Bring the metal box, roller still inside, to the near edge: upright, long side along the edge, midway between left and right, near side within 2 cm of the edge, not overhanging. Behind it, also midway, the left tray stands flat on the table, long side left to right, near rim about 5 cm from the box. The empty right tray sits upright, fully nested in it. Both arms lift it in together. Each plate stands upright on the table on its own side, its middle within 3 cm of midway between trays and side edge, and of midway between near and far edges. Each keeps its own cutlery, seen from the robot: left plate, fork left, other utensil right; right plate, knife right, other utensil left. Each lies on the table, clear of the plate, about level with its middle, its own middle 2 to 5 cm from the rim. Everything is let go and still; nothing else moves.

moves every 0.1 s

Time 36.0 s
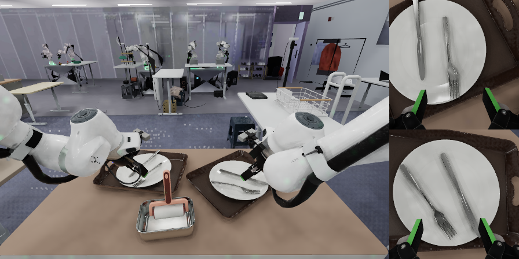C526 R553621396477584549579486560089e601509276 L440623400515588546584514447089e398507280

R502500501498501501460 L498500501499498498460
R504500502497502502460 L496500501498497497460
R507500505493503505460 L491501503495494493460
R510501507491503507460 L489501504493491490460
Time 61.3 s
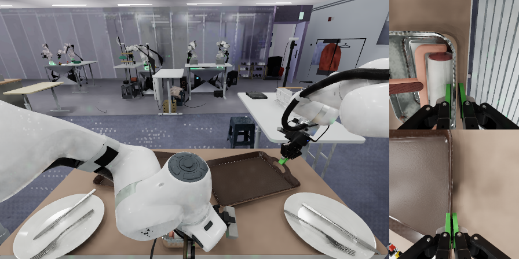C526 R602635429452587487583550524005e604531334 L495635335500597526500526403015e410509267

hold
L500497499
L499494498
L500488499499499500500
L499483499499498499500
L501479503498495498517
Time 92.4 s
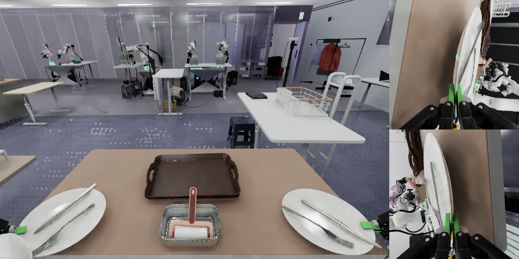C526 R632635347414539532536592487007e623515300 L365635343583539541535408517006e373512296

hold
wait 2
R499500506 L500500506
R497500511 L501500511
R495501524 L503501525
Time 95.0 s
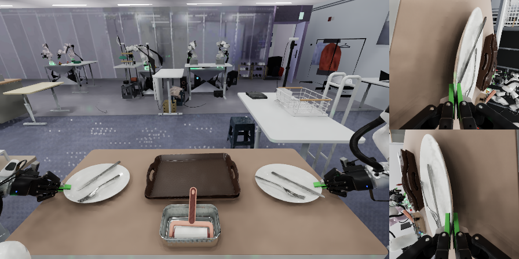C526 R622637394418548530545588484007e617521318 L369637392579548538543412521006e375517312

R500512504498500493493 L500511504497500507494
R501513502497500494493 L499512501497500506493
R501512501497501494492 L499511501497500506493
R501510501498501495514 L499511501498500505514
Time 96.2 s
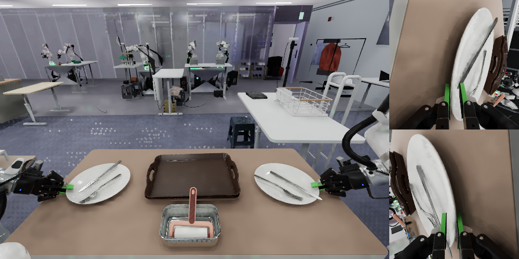C526 R622640396422556528552583481018e615520317 L369640393575556536550417524018e377517312

hold
hold
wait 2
R503499499 L497499498
R506498498 L494498497
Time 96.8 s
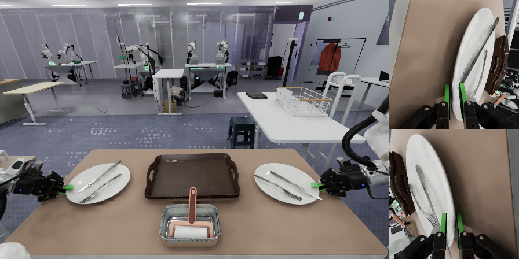C526 R623640396422556528553583481018e615520317 L369641393574556536550417524018e377517312

R512494495 L488494495
R516490493 L485490493
R514487494501497497512 L488487493500503503512
R508486496501494494512 L494485494500505506512
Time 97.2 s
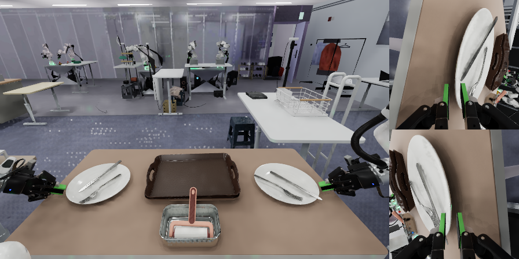C526 R629637394423558527556581483025e616519315 L363637391574558534554419522025e377516310

R499485500500491489509 L502483498499508510509
R496485501500489487500 L506485499499510513500
R493485501501489486500 L510486501499511514500
R493487501501489487500 L512488501500510513500
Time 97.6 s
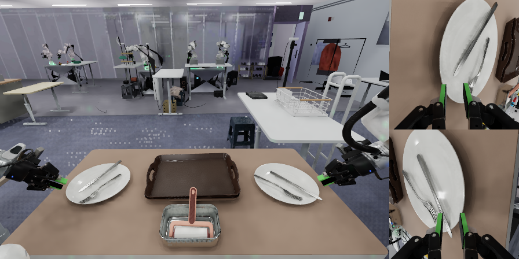C526 R627631394432571516572570495030e613515308 L366631391566571523571430513030e383512303

R490493502501489486500 L515493500500510513500
R486497504501489486500 L518497500500510514500
R484500505501489486500 L522499502499511514500
R485500504501489486500 L523499502500510514500
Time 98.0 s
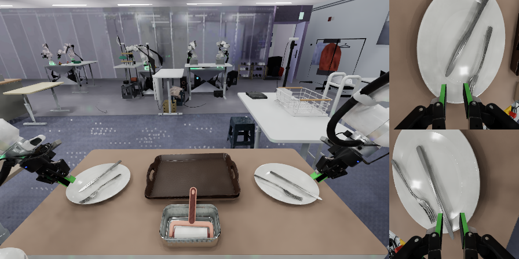C526 R621630396446584507584554510030e610513302 L374629392553584513584446500030e389509298

R486499504501489486500 L522500502500510514500
R485499505501489486500 L522500501500510514500
R485500505501489486500 L522500502499510514500
R486500505501489486500 L520500503500510514500
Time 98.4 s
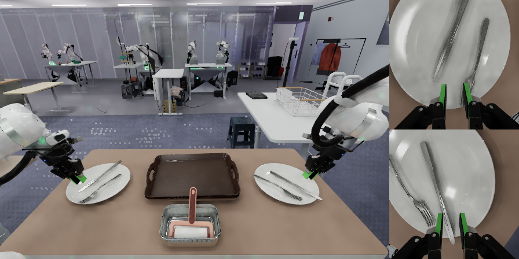C526 R615630399463593501590535526030e607512299 L383629394536593506592465485030e394508294

R485499505501489486500 L521500502500510514500
R486499505502489486500 L521499502500510514500
R486499505502490487500 L520499502500510514500
R488499504501491488500 L517499502500508512500
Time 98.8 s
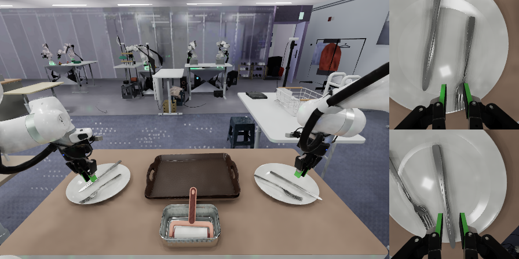C526 R608630401482598499589517542030e605511298 L393629395518598501594483470030e398508292

R493499503501494491500 L511500500500505508500
R495499503501495493500 L508500501500505506500
R496499502501495494500 L508500501500505506500
R495499501500496494500 L509499501500503506500
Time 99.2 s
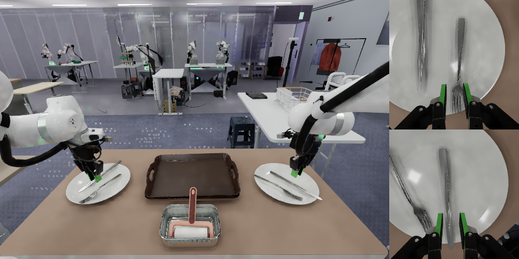C526 R605629403492600499587507549030e603511298 L397629396508600500592492462030e399508291

R495499502500497495500 L507499501500502505500
R497499502500497496500 L504499500500503504500
R497499502501497496500 L506499501500503504500
R496499502501497496500 L507499501500503505500
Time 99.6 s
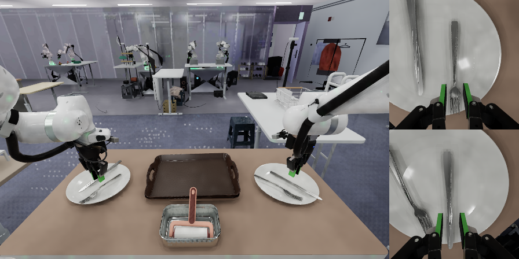C526 R603629403498600500585502553030e603511298 L400629396502600500591498458030e400508291

R497500502501498497500 L504500501500502504500
hold
hold
hold
hold
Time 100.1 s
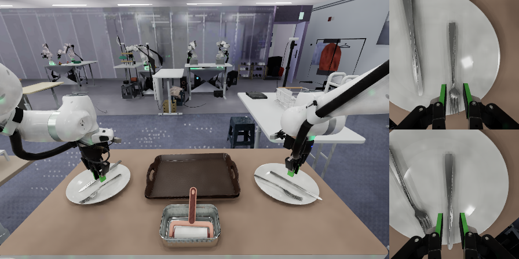C526 R603629404500600500584500554030e602511298 L400629396500600500590500457030e401508292

hold
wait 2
R501503497500499500500 L500504500
R501507494 L500508501
R501515492500499500500 L501515502
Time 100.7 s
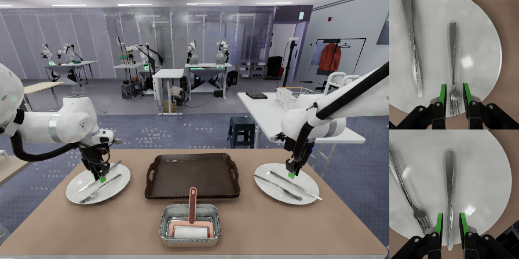C526 R603632402500600500584500555030e602511298 L400631397500600500590500457030e400508293

R502520492 L501520503
R501521496 L501520502
R501519500 L501517501500499500500
R499513502 L501511500
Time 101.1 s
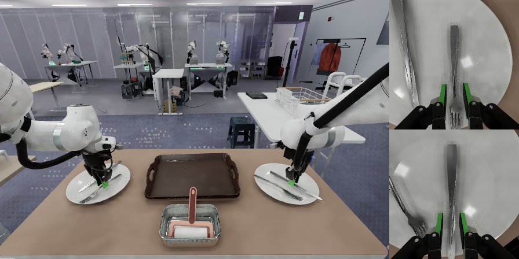C526 R604640400500600500583500555030e602512301 L400639397500600500591500458030e400509298

R499510501 L501508499
R499506500 L500505499
R499504500 L500504499
R500501501500499500470 L500501500500500500470
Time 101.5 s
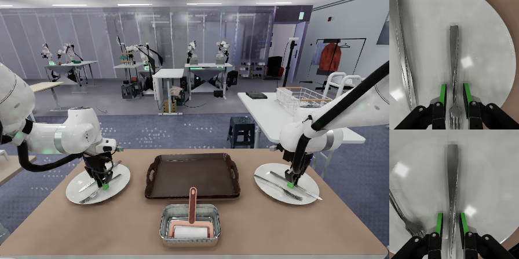C526 R604642400500600500583500555028e601513302 L401641397500600500591500458028e399510300

R500500501500499500470 L500501500500500500470
R500500501500500500473 L500500500500500500474
R500500501500500500484 L500500500500500500484
R500496500500500500485 L500496500500500500493
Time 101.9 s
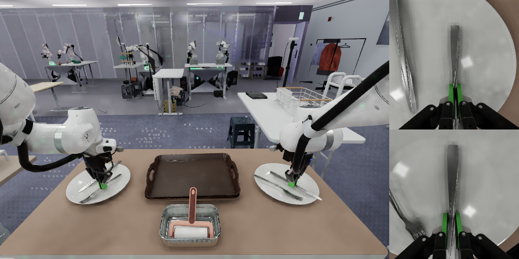C526 R604642401500600500583500556015e601512302 L400641397500600500591500458006e399509299

R500493500500500500485 L500492500500500500494
R500485500499500500485 L500484499500500500494
R500479499 L501479498
R500482499 L501483498
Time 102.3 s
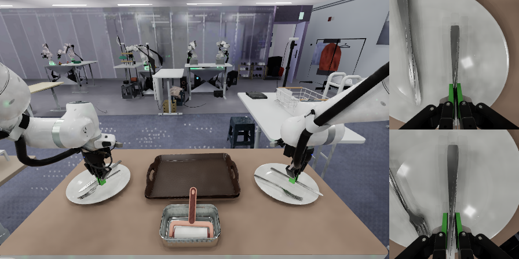C526 R604636401500600500583500556015e602512300 L400635398499600500591501458006e400509296

R500488498 L501489498
R500496499 L501496499
R500498499 L501498499
hold
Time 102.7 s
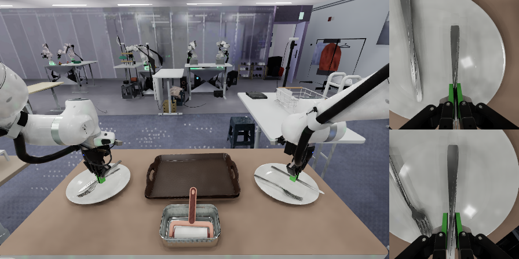C526 R604634401500600500583500556015e602511298 L400633398499600500591500458006e400509295

hold
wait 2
R504499500501502500490 L493499500500498499494
R509500501501505500490 L486499502500496500494
R518501502501509500490 L473500505501493500494
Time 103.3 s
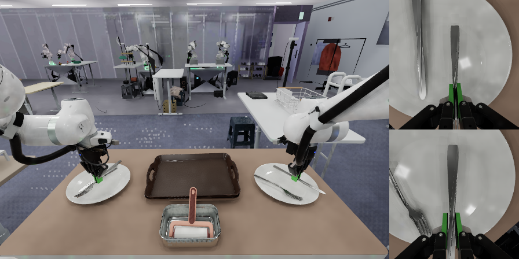C526 R606634401500600500586500551015e603511298 L396633398500600500593500462006e399509295

R523501503501512501490 L468501507501492500494
R520501504501510501490 L471502507501493500494
R518501504502510501490 L473503507500493500494
R519501505502512500490 L471502508500491500494
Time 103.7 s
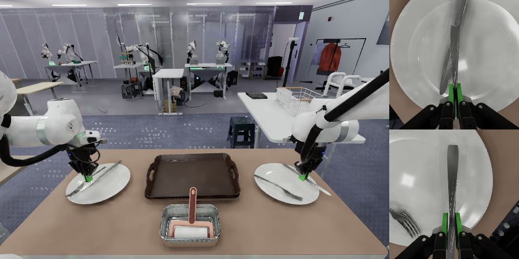C526 R615634402500600502594500535015e604511299 L384633400501600501596500474006e397509298

R522502504501512500490 L467502508500491500494
R522502504501512501490 L467502508500492500494
R521501505502512501490 L469501508501492501494
R521500504502511500490 L468501507501492501494
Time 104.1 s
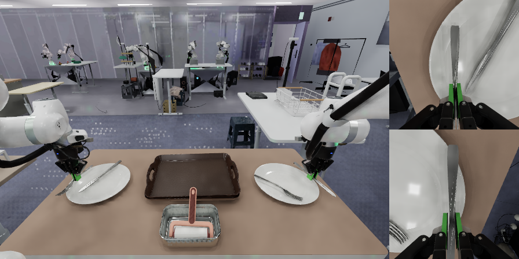C526 R625634403500600504598500518015e606512300 L370634403500600502599500487006e394510302

R521503503501511500490 L468503507500492500494
R520504504501511501490 L471505507500492500494
R520505504501509501490 L473505507500493500494
R515507503501505500490 L481508504500495500494
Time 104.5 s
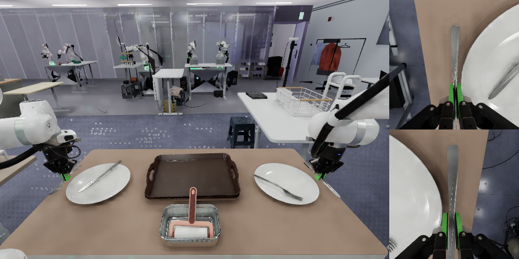C526 R633636404500600506600500504015e606513302 L358636404500600502600500497006e390512306

R509510503501503500490 L488510504
R508512503501503500490 L490512503500498500494
R507509502 L492508503
R504507501 L495506502
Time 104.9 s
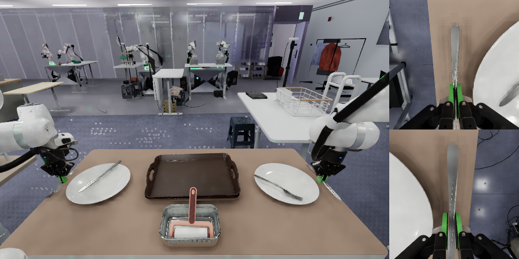C526 R636639404500600506600500500015e606514305 L354639405500600502600500500006e388513309

R501507501 L498507502
R502508501 L498509501
R502508501 L498508501
R502505501 L498505501
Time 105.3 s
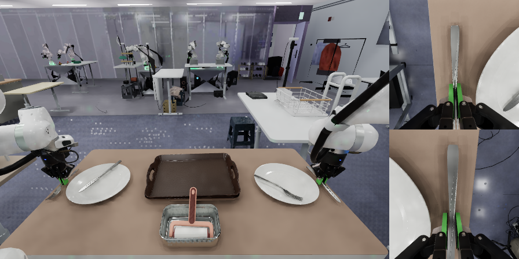C526 R637642404500600506600500500015e606514307 L353642405500600502600500500006e388514310

R501505501 L499504501
R500505502 L500506501
R500504502500500500514 L500504501501500500518
R500502501500500500509 L500502501501500500518
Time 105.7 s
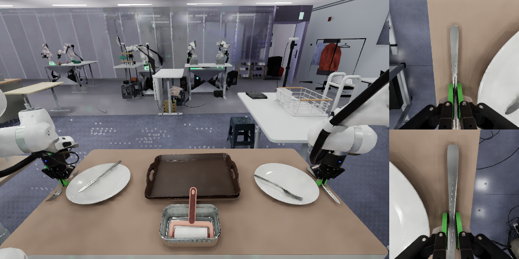C526 R637644404500600506600500500019e606515308 L353644405500600502600500500012e387514311

R500500501500500500509 L500500500500500500516
L500500500500500500507
hold
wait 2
R500495500 L500495500
